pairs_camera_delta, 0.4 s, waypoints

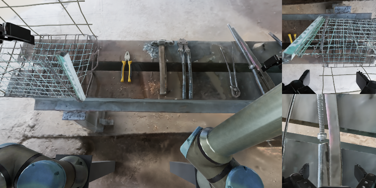R 642 -123 776, -4 40 92, 99 -11 9, 87. L -348 -152 443, 3 -8 100, -100 -3 3, 88. Camera 763, -1 -38 -93

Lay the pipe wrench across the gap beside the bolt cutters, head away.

R: position x=-6 y=+32 z=+71 rotation rx=+1.9 ry=+2.6 rz=-2.1 grip=+1
